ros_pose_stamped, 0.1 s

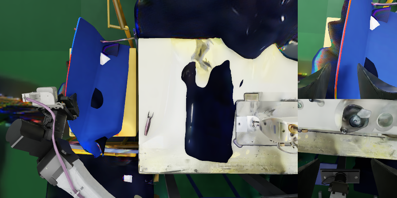R 274 -272 297, 44 2 -90, 0 -100 -2, 87. L 523 584 155, 86 -6 -51, -6 -100 1, 43. Camera 485 308 803, 0 1 -100, -9 -100 -1
right_pose: {position: {x: 0.2745, y: -0.2724, z: 0.2971}, orientation: {x: -0.974, y: 0.001, z: -0.225, w: 0.010}}
right_gripper: {position: 0.0870}
left_pose: {position: {x: 0.5232, y: 0.5839, z: 0.1553}, orientation: {x: 0.869, y: -0.024, z: 0.495, w: 0.020}}
left_gripper: {position: 0.0432}

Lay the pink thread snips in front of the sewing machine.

right_pose: {position: {x: 0.2745, y: -0.2724, z: 0.2972}, orientation: {x: -0.974, y: 0.001, z: -0.225, w: 0.010}}
left_pose: {position: {x: 0.5219, y: 0.5850, z: 0.1463}, orientation: {x: 0.872, y: -0.023, z: 0.489, w: 0.019}}
left_gripper: {position: 0.0436}
